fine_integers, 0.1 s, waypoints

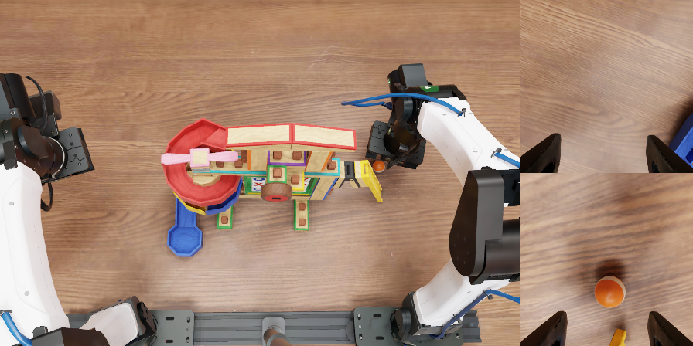R 333 -234 62, 0 1 -100, -27 -96 -1, 51. L 273 345 221, 29 8 -95, 31 -95 1, 53. Camera 26 42 910, 31 -2 -95, -1 -100 2
33261,-23377,6213,-31079,4208,-25,5050,27337,34528,22065,-30292,-4829,-4768,5270

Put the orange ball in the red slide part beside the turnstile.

32705,-23383,3993,-31083,4315,52,5008,27375,34435,21998,-30367,-4639,-4827,5316
